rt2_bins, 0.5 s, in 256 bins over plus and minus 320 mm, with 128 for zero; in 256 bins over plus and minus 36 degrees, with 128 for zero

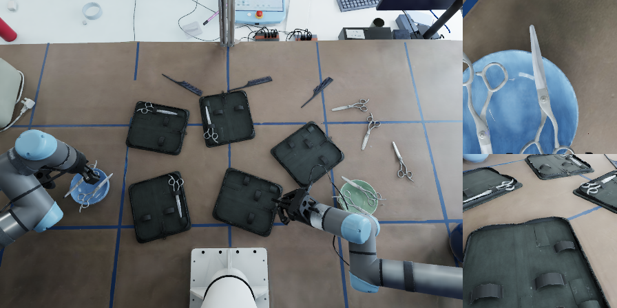R 275 -166 49, 36 61 -70, 86 -51 0, 0. L 397 486 78, 3 2 -100, 78 62 3, 72. Camera 149 1 1041, 29 -1 -96, -3 -100 1

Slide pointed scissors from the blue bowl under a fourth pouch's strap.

0 128 128 128 128 128 128 255 128 128 128 128 128 128 46
